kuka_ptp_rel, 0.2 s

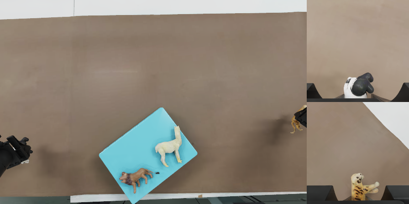R joints -17 115 92 -35 10 18, 449 -559 80, 45 -32 -84, -60 -80 -2, 23. L joints 18 90 63 -31 -2 -2, 340 524 88, 50 19 -84, 36 -93 0, 46. Camera 409 8 865, 14 1 -99, -2 -100 -1

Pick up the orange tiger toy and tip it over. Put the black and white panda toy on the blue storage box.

R: PTP_REL {A1 0.29, A2 -2.08, A3 -3.15, A4 2.28, A5 -0.99, A6 -1.86}
R: GRIP(0.0)
L: PTP_REL {A1 -3.20, A2 -1.51, A3 -0.48, A4 -0.90, A5 -0.92, A6 -1.51}
L: GRIP(2.3)
